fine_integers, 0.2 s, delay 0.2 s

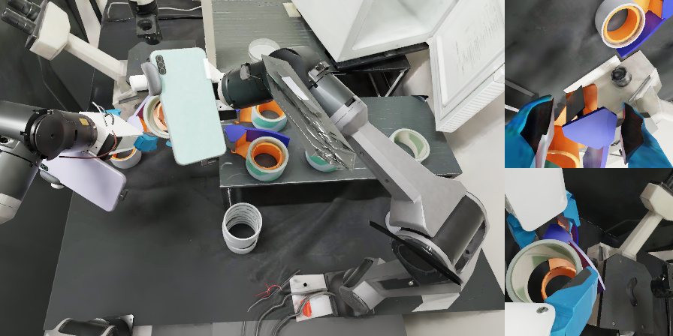R 364 76 273, 42 65 -63, 80 6 60, 93. L 392 157 193, 56 -12 -82, 56 79 26, 56. Camera -3 5 714, 45 -14 -88, -18 -98 7
36419,7560,27300,-16503,-22567,-13255,9294,39222,15671,19264,8591,23836,1065,5595

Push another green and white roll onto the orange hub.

37154,7977,27042,-16256,-22541,-13733,6056,39220,15669,19290,8586,23829,1063,2391
